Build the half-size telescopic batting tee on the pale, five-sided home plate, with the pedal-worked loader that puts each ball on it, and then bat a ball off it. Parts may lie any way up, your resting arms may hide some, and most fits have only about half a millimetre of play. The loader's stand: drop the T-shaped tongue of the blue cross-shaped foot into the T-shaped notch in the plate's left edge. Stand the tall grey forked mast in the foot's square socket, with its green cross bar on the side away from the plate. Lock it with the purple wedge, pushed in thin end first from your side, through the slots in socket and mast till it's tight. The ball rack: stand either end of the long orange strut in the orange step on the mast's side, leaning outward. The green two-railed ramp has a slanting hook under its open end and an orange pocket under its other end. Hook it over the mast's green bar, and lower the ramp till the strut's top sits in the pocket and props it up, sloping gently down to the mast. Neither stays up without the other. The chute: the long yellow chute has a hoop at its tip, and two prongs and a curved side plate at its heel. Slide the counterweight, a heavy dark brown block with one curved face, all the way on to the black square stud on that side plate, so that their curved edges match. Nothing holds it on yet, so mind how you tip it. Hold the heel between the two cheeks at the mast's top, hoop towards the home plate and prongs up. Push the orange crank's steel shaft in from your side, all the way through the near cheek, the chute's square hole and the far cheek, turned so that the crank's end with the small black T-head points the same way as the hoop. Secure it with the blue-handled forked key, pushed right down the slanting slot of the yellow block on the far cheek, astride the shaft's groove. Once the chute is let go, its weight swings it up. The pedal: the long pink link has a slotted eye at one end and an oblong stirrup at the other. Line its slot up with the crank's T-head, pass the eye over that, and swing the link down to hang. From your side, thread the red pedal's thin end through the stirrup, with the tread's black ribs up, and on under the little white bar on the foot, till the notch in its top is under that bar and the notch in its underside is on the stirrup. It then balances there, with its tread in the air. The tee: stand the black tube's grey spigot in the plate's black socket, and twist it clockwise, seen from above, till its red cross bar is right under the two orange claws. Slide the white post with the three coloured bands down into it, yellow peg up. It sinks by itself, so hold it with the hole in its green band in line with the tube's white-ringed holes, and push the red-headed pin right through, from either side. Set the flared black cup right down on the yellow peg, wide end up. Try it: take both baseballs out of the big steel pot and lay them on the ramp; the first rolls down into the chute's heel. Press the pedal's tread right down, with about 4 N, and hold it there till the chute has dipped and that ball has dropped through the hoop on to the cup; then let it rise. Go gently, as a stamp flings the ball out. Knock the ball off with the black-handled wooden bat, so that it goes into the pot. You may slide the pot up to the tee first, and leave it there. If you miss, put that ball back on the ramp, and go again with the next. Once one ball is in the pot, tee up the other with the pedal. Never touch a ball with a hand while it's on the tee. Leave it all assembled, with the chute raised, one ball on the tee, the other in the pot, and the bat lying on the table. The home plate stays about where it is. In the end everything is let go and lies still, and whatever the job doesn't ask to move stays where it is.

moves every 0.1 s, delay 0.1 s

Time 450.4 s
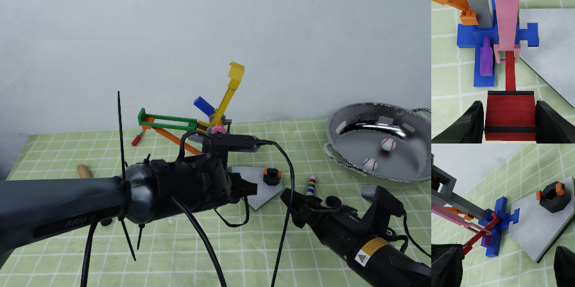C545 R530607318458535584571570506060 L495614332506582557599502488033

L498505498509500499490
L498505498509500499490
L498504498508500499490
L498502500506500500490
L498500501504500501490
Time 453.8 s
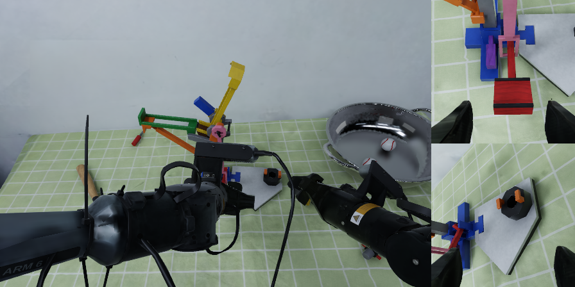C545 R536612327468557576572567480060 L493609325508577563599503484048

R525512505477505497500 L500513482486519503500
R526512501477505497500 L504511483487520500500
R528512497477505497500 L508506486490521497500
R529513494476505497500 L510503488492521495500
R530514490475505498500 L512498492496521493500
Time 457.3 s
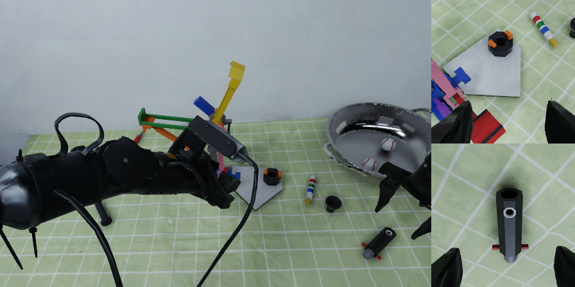C545 R577621313478597486556501417056 L499597326556568547565499424048

R497523497499499499491
R497527498
R497526499
R497520500
R497516500501499499500
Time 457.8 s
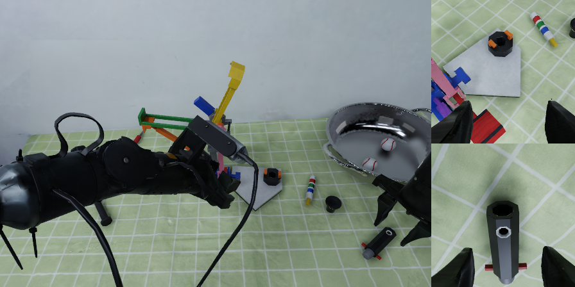C545 R576629311479596484556498417043 L499597326556568547565499424048

R496513500
R496512500
R496512500
R496511500
R497508501
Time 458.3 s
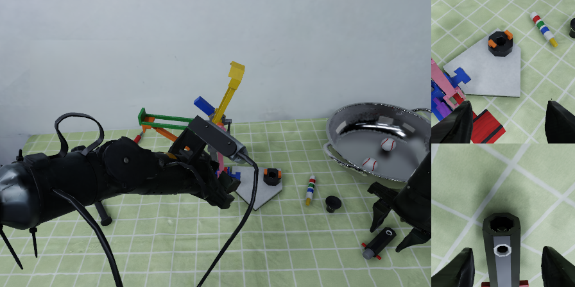C545 R576634310480597483556497417043 L499597326556568547565499424048

R497508501
R496508501
R496506500
R496504500
R497503501
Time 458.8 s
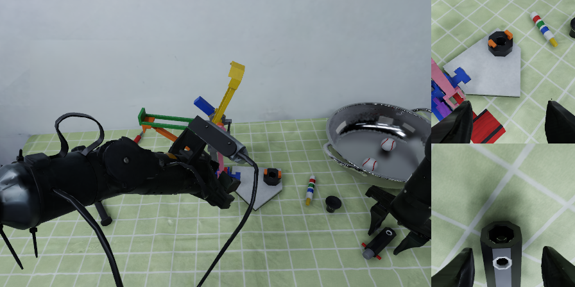C545 R576636310481597483556497417043 L499597326556568547565499424048

R497502501
R497502501
R497502501
hold
hold
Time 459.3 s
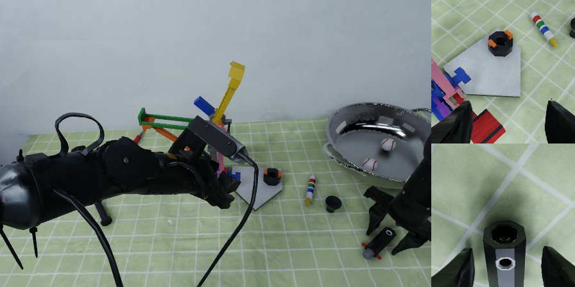C545 R575637310481597484557498418043 L499597326556568547565499424048

hold
hold
R500500500500500500460
R500500500500500500460
R500500500500500500473
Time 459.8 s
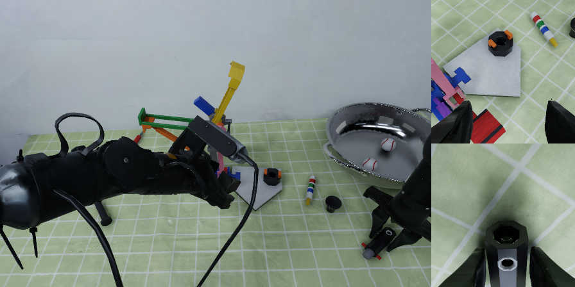C545 R575637310480597485557498418025 L499597326556568547565499424048

R500500500500500500478
R500500499500500500478
R500500500500500500478
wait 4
R500493500
R500487499
R500476498501500499490
R500466498502499499490
R501468496508496497490
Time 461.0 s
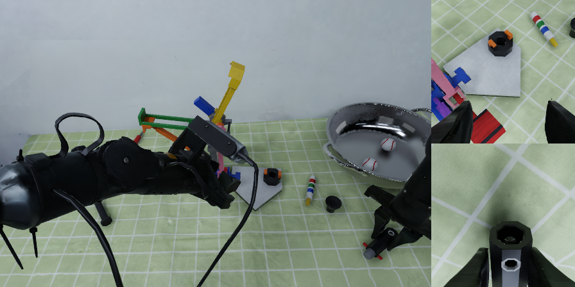C545 R574634310480597485557499418023 L499597326556568547565499424048

R503475492513493494490
R504484489517490492490
R505491490520488491490
R505493495522487491490
R505494498523486491490
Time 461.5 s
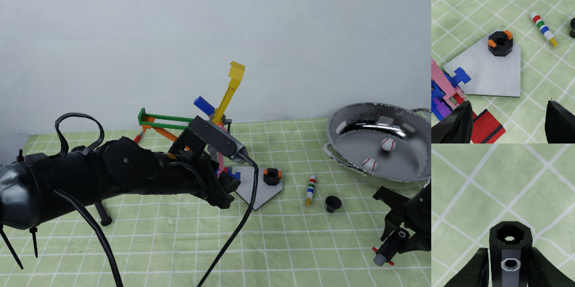C545 R574626305487599501565509425023 L499597326556568547565499424048

R504494502523486491490
R504493505523485491490
R502492509523485491490
R501491512523485491490
R499489515523484491490
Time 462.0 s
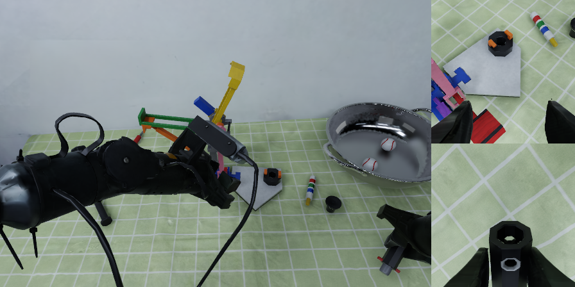C545 R574626303495596527579520442023 L499597326556568547565499424048

R497487517523484491490
R495485520523484492490
R493483522523483492490
R489481525523483492490
R487479526523483492490
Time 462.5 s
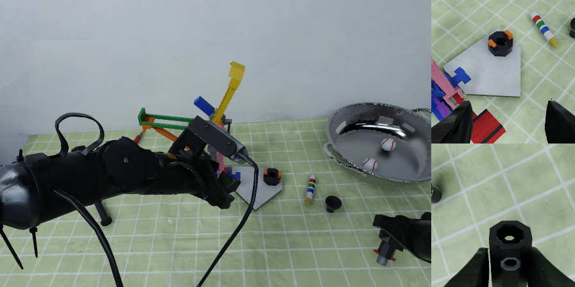C545 R573624308496586551591524467023 L499597326556568547565499424048

R483476528523483493490
R480474530522483494490
R476473532522482494490
R474474533522482494490
R472475534521483495490
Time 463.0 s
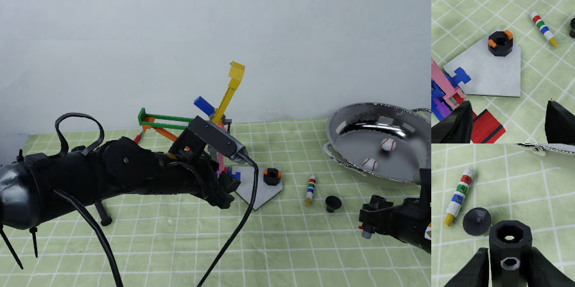C545 R565617319488569571598521496023 L499597326556568547565499424048

R470474534520484496490
R476477528516488497490
R474478528516488498490
R470479530516487498490
R472480528514487498490
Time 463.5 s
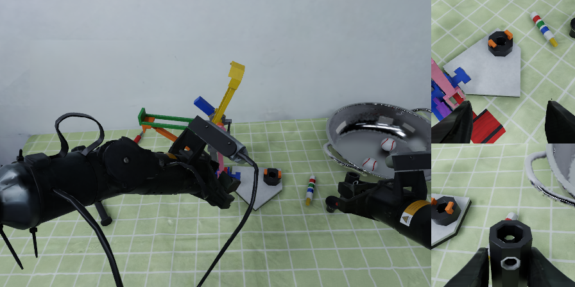C545 R556611329477555580597516517023 L499597326556568547565499424048

R469480529515487498490
R466482530515487499490
R468484528514488499490
R467486529515487500490
R464489529515487500490
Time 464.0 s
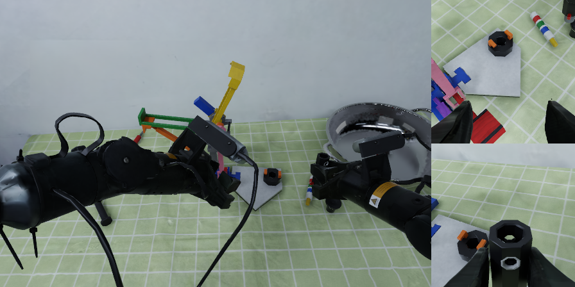C545 R544608339465543583593510535023 L499597326556568547565499424048

R469490524513489501490
R469492523512489501490
R469494522512490501490
R474494518510491501490
R477495515509493501490
